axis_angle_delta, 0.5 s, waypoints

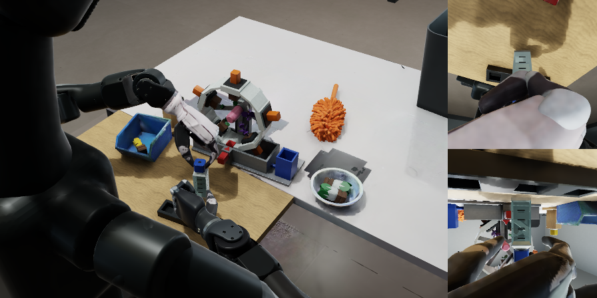R 335 -14 80, 84 41 -35, -44 90 1, 49, tips -13 81 170, -12 140 177, -20 99 121, -39 101 117, -57 106 111. L 383 7 116, -45 -22 -87, 43 -90 0, 24, tips 8 101 163, 7 147 175, 24 114 117, 31 107 108, 55 106 110. Camera -214 -485 834, 62 44 -65, 57 -82 -2

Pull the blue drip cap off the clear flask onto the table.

right position: 2.8 1.1 -1.0; rotation: -0.09 -0.67 0.74 0.3; gripper: 5.4; index: 0.0 0.0 0.0; little: 0.0 0.0 0.0
left position: -0.1 0.1 -1.3; rotation: 0.37 -0.92 0.12 1.4; gripper: 0.0; thumb: 0.0 0.0 0.0; little: 0.0 0.0 0.0
